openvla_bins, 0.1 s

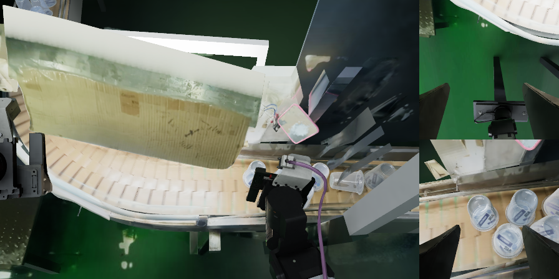R 150 96 711, 12 -63 77, 98 18 -1, 73. L -334 82 534, -5 7 100, 100 -5 5, 87. Camera 811, 0 -52 -86

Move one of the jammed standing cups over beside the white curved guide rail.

130 129 133 135 130 130 211 128 128 128 128 128 128 255
